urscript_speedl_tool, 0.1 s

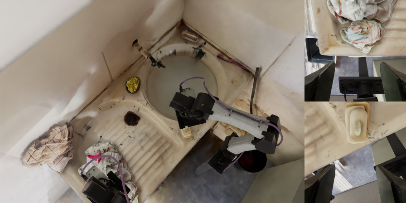R 160 1040 307, -6 97 21, 97 1 24, 59. L -148 999 16, -30 92 27, 68 1 73, 66. Camera 1214, 0 93 37, 100 0 0

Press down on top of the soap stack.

speedl(in_tool([0.001, 0.003, 0.001, -0.02, -0.01, 0.02]), a=5) # right
rq_move(80) # right
speedl(in_tool([0.000, 0.000, 0.000, 0.00, 0.00, 0.00]), a=5) # left
rq_move(62) # left
